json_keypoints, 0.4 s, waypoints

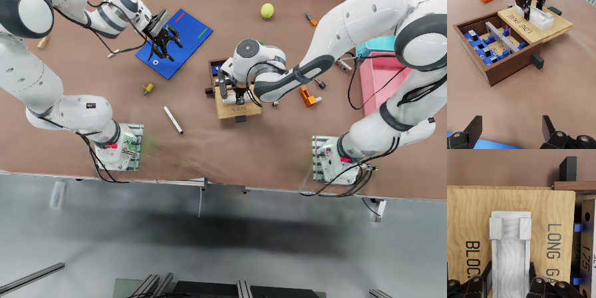R 213 -36 84, 0 2 -100, 98 19 0, 41. L 394 258 126, -27 -62 -73, -92 39 0, 73. Camera -246 9 1035, 22 1 -98, 6 -100 0
{"right": {"points": [212.5, -38.1, 203.8, 182.8, -41.7, 83.7, 242.3, -30.1, 84.0]}, "left": {"points": [426.4, 333.2, 214.0, 350.9, 276.8, 126.2, 436.7, 239.9, 125.8]}}

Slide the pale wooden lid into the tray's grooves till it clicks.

{"right": {"points": [221.2, -39.7, 204.5, 211.4, -37.7, 84.5, 231.0, -33.3, 84.6]}, "left": {"points": [426.3, 333.5, 213.9, 350.6, 277.1, 126.2, 436.9, 240.0, 125.8]}}
